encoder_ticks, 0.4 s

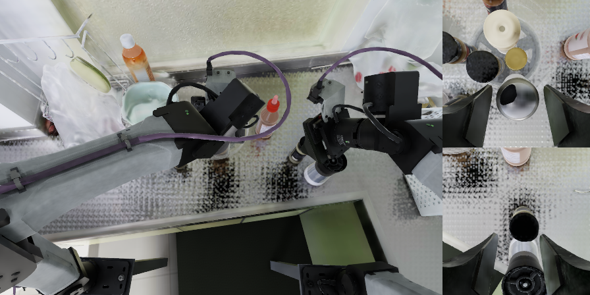R joints 7 77 58 -36 -20 -26, 311 -228 130, 48 41 -78, 63 -78 -2, 52. L joints -51 107 87 -34 -32 -40, 346 -2 131, 72 -4 -69, -2 -100 4, 65. Camera 65 -13 618, 42 1 -91, 3 -100 0
2125,2925,2703,1634,1818,1756,52,1470,3270,3036,1660,1679,1593,65

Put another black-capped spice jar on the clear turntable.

2133,2980,2655,1760,1830,1772,23,1459,3239,3056,1566,1677,1568,64
